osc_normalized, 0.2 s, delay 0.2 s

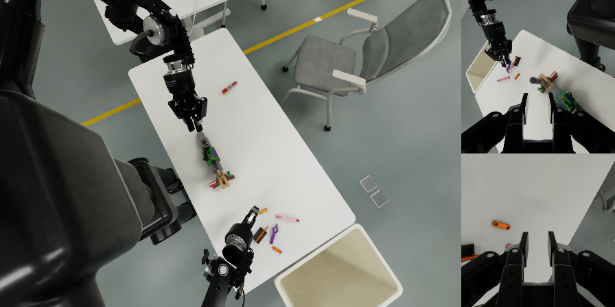R 332 -226 147, 61 23 -76, 62 46 64, 25. L 278 95 315, -14 -71 -69, -63 60 -49, 30. Camera 280 -142 846, 11 21 -97, 89 -46 0

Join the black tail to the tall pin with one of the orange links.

[0.027, -0.017, -0.042, -0.089, 0.030, 0.088, 0.40, -0.003, -0.004, 0.081, -0.085, -0.022, -0.016, 0.34]
